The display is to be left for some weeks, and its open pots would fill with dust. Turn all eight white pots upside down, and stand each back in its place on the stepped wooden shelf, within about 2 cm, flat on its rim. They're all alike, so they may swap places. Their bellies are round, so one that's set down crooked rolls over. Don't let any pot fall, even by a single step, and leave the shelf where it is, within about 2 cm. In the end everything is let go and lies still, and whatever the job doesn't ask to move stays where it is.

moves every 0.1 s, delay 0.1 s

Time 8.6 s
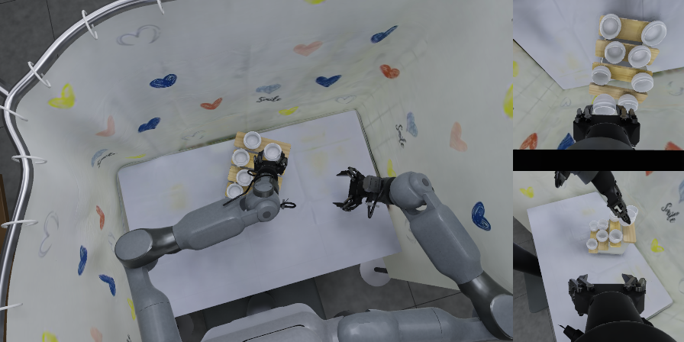C579 R562827305454588511515496599090e642753216 L515830335516575564401514509061e420780253

R491497531491499499500 L510493495493494484490
R489496531492503506500 L511495497493493484490
R494499529494505510500 L513496498492493483490
R493500527497504512500 L513496499492493483490
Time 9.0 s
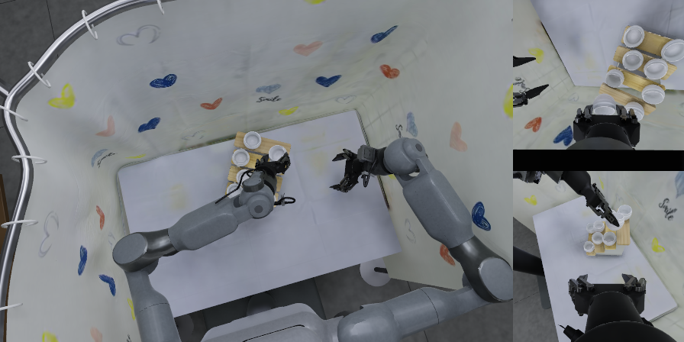C579 R559825317452588500515508598090e638753235 L519827332528576558407536497061e419784250

R494502526498505512500 L511496500493493484490e499507496
R493502525498504513500 L511496499493493484490e498506496
R492502522499503513500 L508496500493493484490
R493502521500503513500 L507497500493493484490
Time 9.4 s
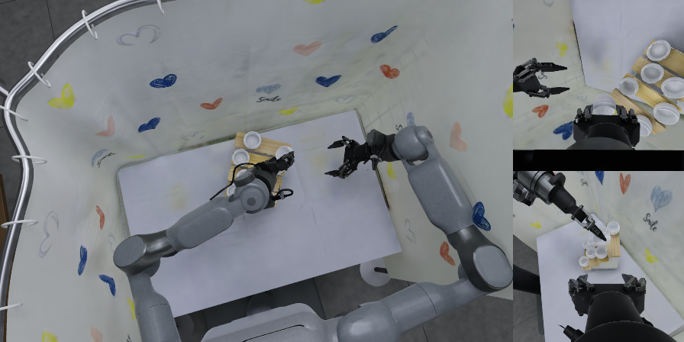C579 R555824327435576501518514597090e636753241 L525825331541574553419557484061e419789248

R491502518500502513500 L504498500492493484490
R490503516500502512500 L503498500492493484490
R488503513500501513486 L499498502492493484490
R487503510501501513486 L498499501492493484490e491510488
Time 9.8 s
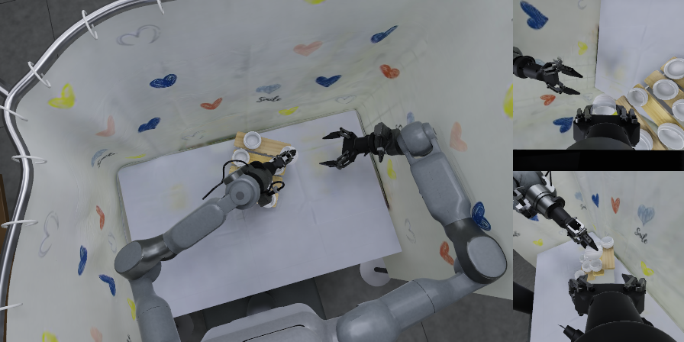C579 R550823335421561504518516597088e634754245 L527824331553569549436571469061e418795244

R486505506501501513490 L495499502493492484490e490509488
R485503503501500513500 L494499502493493485490
R484504499500500513500 L494500501492493484490
R481503495501499513500 L494499503492493484490
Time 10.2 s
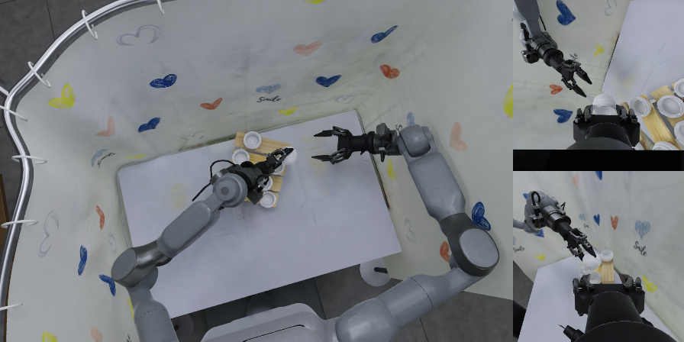C579 R544822338410544507515516598076e632756248 L526824331564561547458579456061e415800238

R482504490501499512500 L493501502493493486490
R484503489500499510500 L494500502494494488490
R487503490500499508500 L495501501495496490490
R492503494500499504500 L497500502498497495490
